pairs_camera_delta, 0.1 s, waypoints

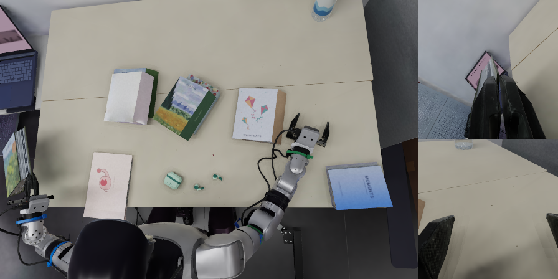R 321 -59 823, 41 -85 32, 90 34 -26, 82. L -545 111 806, -16 -97 16, 68 1 73, 2. Camera 870, -15 -19 -97

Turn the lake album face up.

R: position x=+0 y=+0 z=+0 | L: position x=+25 y=+1 z=+22 rotation rx=-3.7 ry=-8.3 rz=+6.9 grip=-2
